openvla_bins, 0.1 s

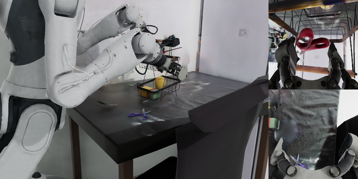R 173 -66 1045, 62 41 66, 65 19 -73, 121. L 119 -196 1294, 59 67 44, -45 -18 87, 69. Camera 394, 0 -97 -26

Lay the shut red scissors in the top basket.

128 128 128 128 128 128 255 128 129 129 128 128 128 106
